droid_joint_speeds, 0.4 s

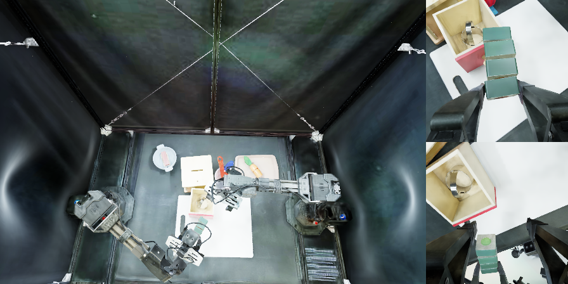R joints -4 11 -7 7 83 116, -3 -40 191, -12 6 -99, -49 -87 1, 59. L joints -38 16 3 45 81 -110, -128 62 156, 61 -36 -70, -51 -86 0, 36. Camera -214 10 1241, 43 -1 -90, 2 -100 2

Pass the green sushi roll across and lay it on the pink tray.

[0.03, -0.23, 0.25, 0.05, -0.05, 0.02, 0.03, 0.25, 0.23, -0.34, 0.04, -0.10, 0.25, 1.00]
